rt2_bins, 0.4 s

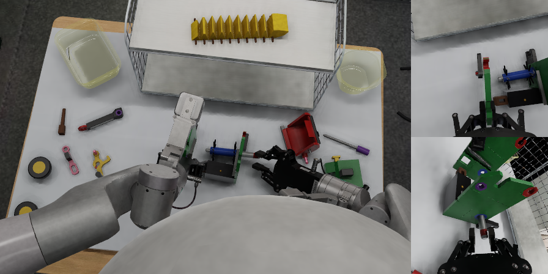R 383 -51 42, 39 84 -38, 76 -7 64, 21. L 360 103 87, 50 -8 -86, -16 -99 1, 6. Camera 96 34 1021, 32 4 -95, 11 -99 0

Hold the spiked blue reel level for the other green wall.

0 128 128 128 128 128 128 175 128 125 121 128 127 139 255
